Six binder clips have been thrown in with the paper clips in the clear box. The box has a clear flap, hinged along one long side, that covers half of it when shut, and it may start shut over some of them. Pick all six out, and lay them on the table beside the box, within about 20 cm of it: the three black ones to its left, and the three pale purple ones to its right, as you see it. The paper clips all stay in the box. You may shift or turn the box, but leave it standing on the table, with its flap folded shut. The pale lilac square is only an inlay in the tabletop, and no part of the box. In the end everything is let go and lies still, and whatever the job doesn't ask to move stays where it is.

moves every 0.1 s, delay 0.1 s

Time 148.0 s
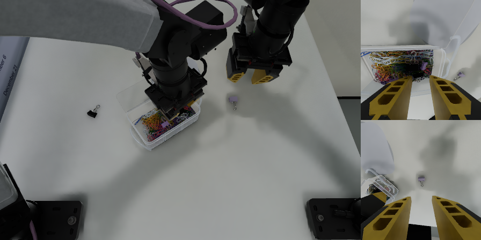C561 R532613337486599496599514501037 L498624326511599509578486561032

L496512495497500503489
L496511495497501503489
L495511496497500503495
L496510496497500503495
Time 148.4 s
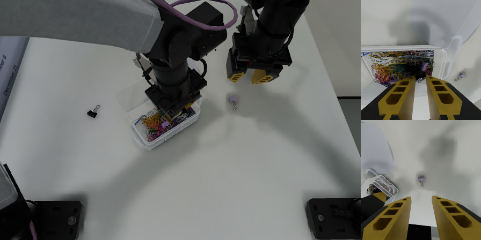C561 R532613337486599496599514501037 L498625326511599508578486561018

L496508496497500502500
L496508495497501502500
L496508496497500502500
L497508495497501502500
L497507495498501502500
L498506496
L498500497499500500500
L498494498500500499500
L500484499502500496500
L501474499504500493500
L502471500505501493500
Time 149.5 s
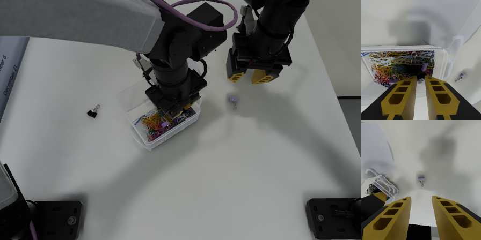C561 R532613337486599496599514501037 L498625326511599509578486561015

L502471500505501493500
L501481499503501495500
L500488498502500497500
L499491497
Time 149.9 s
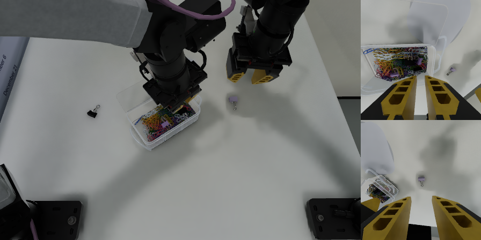C561 R532613337486599496599514501037 L499619327516598513577480560015

L499491498
L498491499
L498491499
L499492499
L500495499
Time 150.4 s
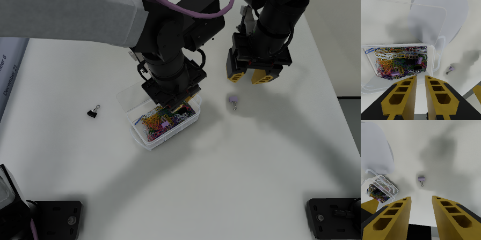C561 R532613337486599496599514501037 L499618326517598514577478560015

hold
hold
hold
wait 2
L498501500498504501513
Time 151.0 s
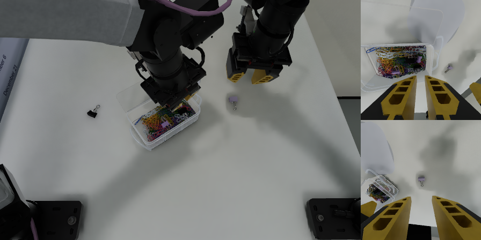C561 R532613337486599496599514501037 L499617326518597514577477560015

L496502501497507503513
L494504503493515507507
L491506507491521510500
L491509510493518511500
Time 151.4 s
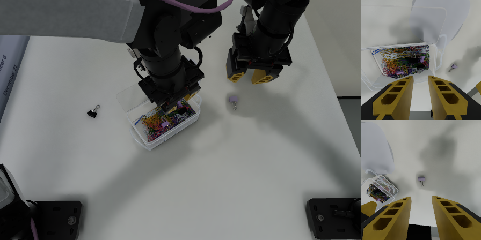C561 R532613337486599496599514501037 L497617326515598509582482555027

L489513506495512510500
L491511501497507507500
L495507502498504505500
L498504505500502503500
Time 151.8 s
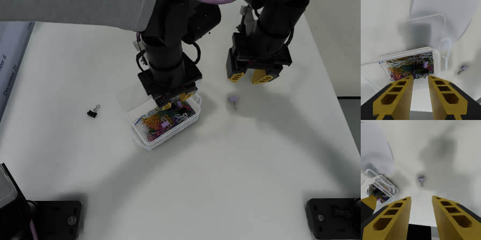C561 R532613337486599496599514501037 L495619327508600503589491546027

L498504505500501503500
L499503506
L499503506
L500503506
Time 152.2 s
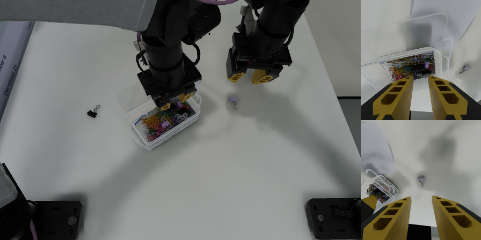C561 R532613337486599496599514501037 L494620327507600502589493545027

L500501504
hold
hold
hold
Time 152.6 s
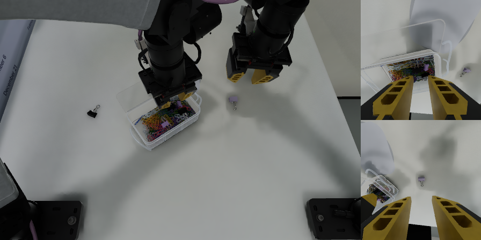C561 R532613337486599496599514501037 L494620328506600503589494544027

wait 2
L498504500499500502500
L495508499499500504500
L494511499498500504500
L494512498498500504500
L495512497497500504500
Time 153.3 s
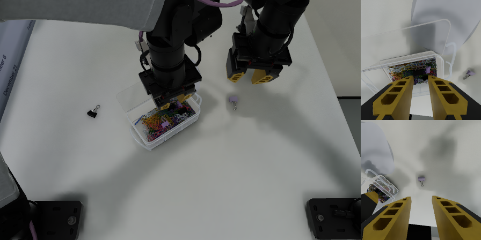C561 R532613337486599496599514501037 L493622328503600502589497545027

L495513496497500504500
L496512496497500503500
L497510497498500503500
L497506497
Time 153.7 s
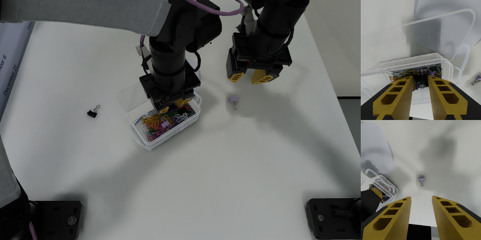C561 R532613337486599496599514501037 L492626328499600499590501545027

L498504498
L499503498499500500491
L499503498499500500491
L500503499499500500492
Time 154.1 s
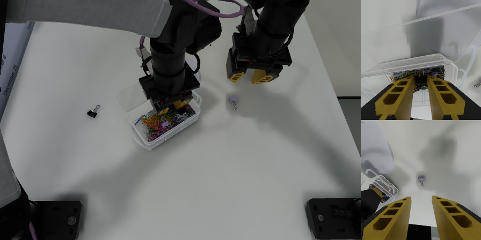C561 R532613337486599496599514501037 L492627327498600498589503545022

L501503499
L501502499500500499495
L501501500
L502496500501500498506
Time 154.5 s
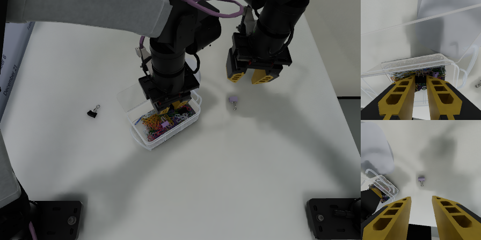C561 R532613337486599496599514501037 L492627327497600498589503545019

L503490501503500496500
L504480502505500494500
L505470503507500491500
L505467503507500491500
L503470501506500492500
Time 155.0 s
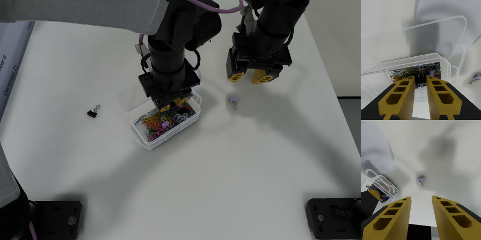C561 R532613337486599496599514501037 L493623328501600502590498545019

L501482499503500495500
L499489497502500497500
L498492497
L498492497
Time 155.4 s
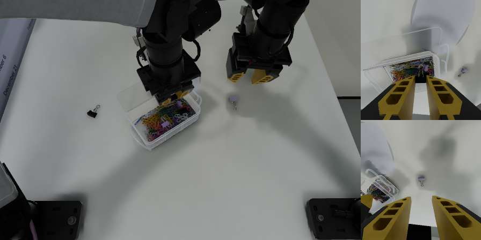C561 R532613337486599496599514501037 L493619329505600505589493544019

L499491497
L499491497
L500492498
L500495499
